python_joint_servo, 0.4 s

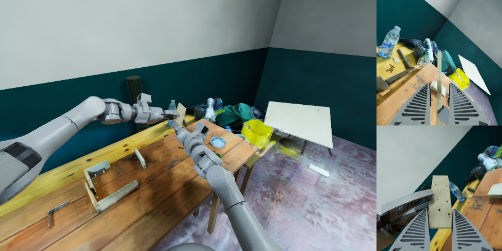R joints -67 8 -20 -95 43 -14 -12, 565 72 152, 92 36 -15, 14 -66 -74, 56. L joints 25 45 41 -77 -91 42 -6, 611 94 184, 62 -66 -42, -36 -72 59, 43. Base. Camera -105 27 597, 83 -1 -55, -1 -100 1
right.servo_j([-1.176, 0.135, -0.344, -1.654, 0.752, -0.240, -0.218])
right.gripper.move(0.056)
left.servo_j([0.429, 0.787, 0.711, -1.341, -1.585, 0.732, -0.109])
left.gripper.move(0.043)
base.move(0.000, 0.000, 0.000)

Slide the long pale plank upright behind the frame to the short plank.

right.gripper.move(0.015)
left.servo_j([0.400, 0.737, 0.737, -1.279, -1.553, 0.718, -0.127])
left.gripper.move(0.044)
